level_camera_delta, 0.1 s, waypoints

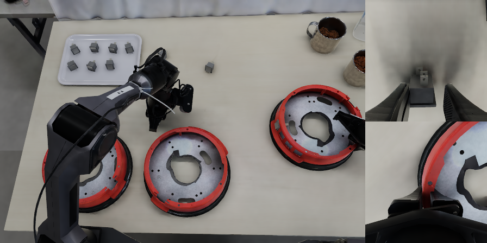R 394 797 257, 1 100 -3, -74 3 67, 9. L -128 825 373, -19 98 0, -14 -3 -99, 33. Camera 853, -6 92 39, 100 7 0

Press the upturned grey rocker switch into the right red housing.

R498506502500502501491 L500465500496501493501
